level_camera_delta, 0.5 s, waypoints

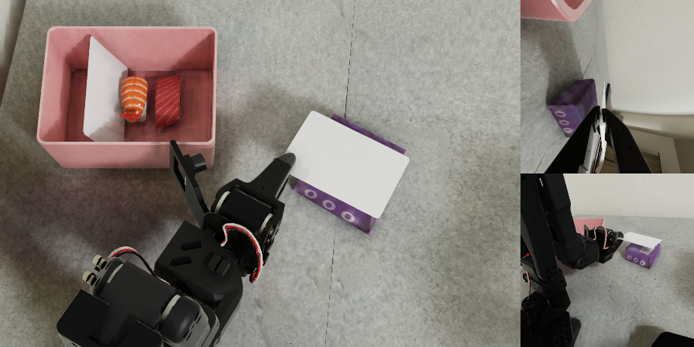R 21 594 239, 48 21 85, 10 -98 19, 1. Camera 675, 0 94 35, 100 0 0

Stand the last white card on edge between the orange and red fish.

R489441502483495494499
